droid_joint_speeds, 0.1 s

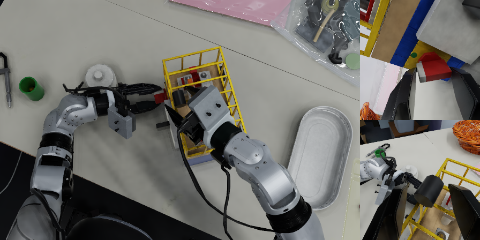R joints -62 -43 22 -18 69 56 15, 314 32 211, 38 86 -35, 91 -41 -1, 44. L joints -39 20 22 50 45 -69 -37, 350 100 50, 56 -80 -22, -55 -16 -82, 35. Camera 101 -53 940, 24 9 -97, 37 -93 0

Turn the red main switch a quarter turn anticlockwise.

[0.00, 0.00, 0.00, 0.00, 0.00, 0.00, 0.00, 0.47, 0.18, -0.35, 0.12, -0.91, -0.83, 1.89, -1.07, 0.73]
